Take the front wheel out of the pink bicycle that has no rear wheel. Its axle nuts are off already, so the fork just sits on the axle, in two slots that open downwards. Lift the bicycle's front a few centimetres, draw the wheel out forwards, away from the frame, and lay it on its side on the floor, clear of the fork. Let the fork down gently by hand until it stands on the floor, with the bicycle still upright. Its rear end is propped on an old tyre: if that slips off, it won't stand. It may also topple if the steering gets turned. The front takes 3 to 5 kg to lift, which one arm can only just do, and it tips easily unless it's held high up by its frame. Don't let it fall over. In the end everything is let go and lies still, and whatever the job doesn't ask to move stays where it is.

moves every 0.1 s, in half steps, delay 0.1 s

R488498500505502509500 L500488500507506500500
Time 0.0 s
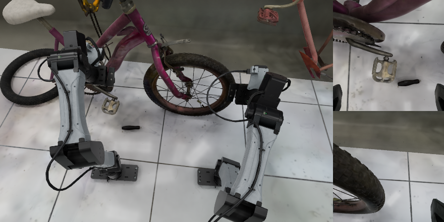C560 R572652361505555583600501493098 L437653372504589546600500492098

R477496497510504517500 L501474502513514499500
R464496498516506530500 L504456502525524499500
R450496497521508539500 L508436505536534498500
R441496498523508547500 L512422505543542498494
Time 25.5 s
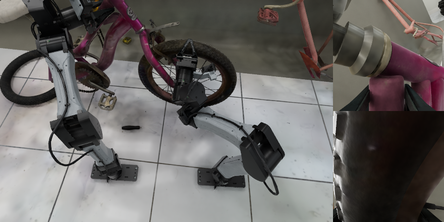C560 R521621383518463591506593537057 L458593398587496548543553427033

R501608518477500481490 L491468501513486499490
R502612520475500482490 L491466501513484499490
R502614522474502480490 L490466499513484499490
R500612523473502481490 L490466499513484499490
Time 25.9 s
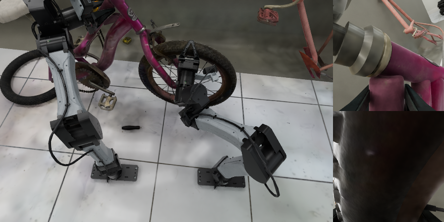C560 R522621382516461591505592539057 L458593398588496548542553427033

R501612525473504481490 L489466502513484499490
R499612526471506482490 L489466502513484499490
R499612526470506481490 L489466502513484499490
R499612526471506482490 L489466502513484499490
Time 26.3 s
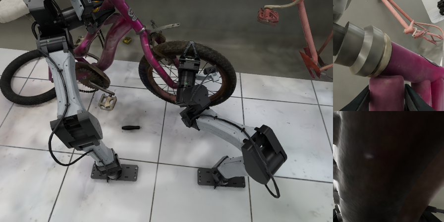C560 R522621382515460590505592540057 L458593398588496548542553427033

R499612526471506482490 L488466500513484499490
R499608526471508482490 L488466500515484498490
R501604525472510484490 L487464501515484498490
R500598523471510487490 L484462500513482499490
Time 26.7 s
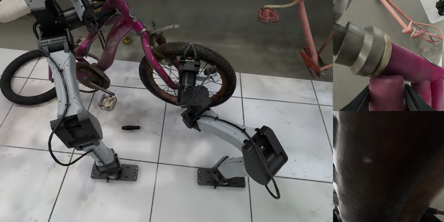C560 R521623382512460591506592539057 L459594398589496546541553426033

R502590522475510489490 L479456501515480498490
R502580520476512491490 L474452499515478498490
R504556514485510497490 L470450501515476498490
R507492500502506508490 L475454496515480498490
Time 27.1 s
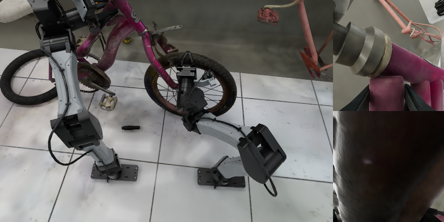C560 R521637384512472595517595526057 L460595398588496547541553426033

R510470494508504514490 L477454493513484499490
R506470494507500512490 L479456492513484499490
R502472496508498509490 L478456490513484499490
R501472497508498509490 L478456490513484499490
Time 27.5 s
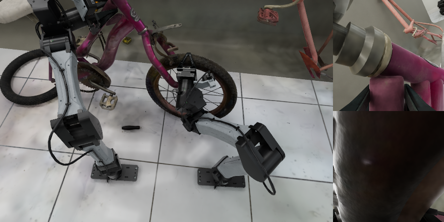C560 R522638385515473595517595525057 L459595399588496548542553427033

R498472497508498509490 L478456490513484499490
R498472497507498508490 L500500500500500500490
R497476499506496506490
R496480500
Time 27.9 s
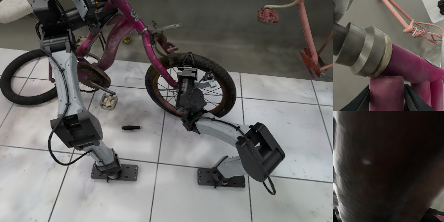C560 R523637384517472595513596526057 L460595399588496548542553427033

R495488499 L493494500
R495494499501496495490 L490492499
R495494499501498495490 L492492498
R495496499 L490492499
